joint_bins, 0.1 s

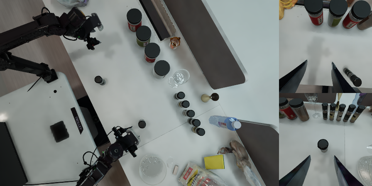R joints 23 67 45 -16 9 5, 335 -190 148, 73 18 -66, 23 -97 0, 48. L joints 2 84 82 -57 2 0, 365 325 195, 49 1 -87, 3 -100 0, 60. Camera 417 -87 948, 4 8 -100, 91 -42 0

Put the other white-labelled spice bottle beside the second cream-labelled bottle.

128 129 127 129 128 128 143 128 128 128 128 128 128 178
